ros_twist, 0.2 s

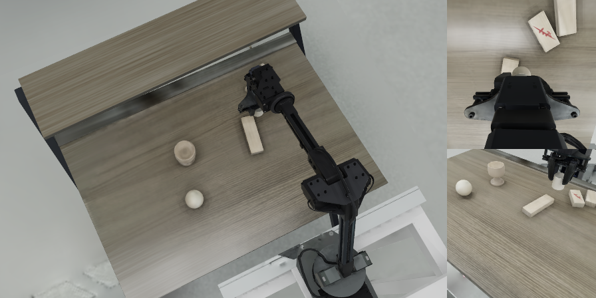R 385 -1 86, -1 -1 -100, 4 -100 1, 28. Camera 50 240 1099, 26 -12 -96, -42 -91 0

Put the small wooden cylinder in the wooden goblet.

twist: {linear: {x: -0.022, y: 0.245, z: 0.060}, angular: {x: -0.02, y: 0.07, z: 0.03}}
gripper: {position: 0.000}
